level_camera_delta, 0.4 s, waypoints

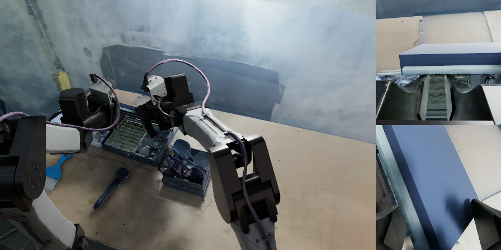R -101 606 597, -59 54 59, 70 -1 71, 87. L -229 588 615, 34 30 89, 93 6 -37, 22. Camera 717, 0 72 69, 100 0 0

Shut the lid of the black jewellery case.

R495489485498495501500 L501531488488500497499
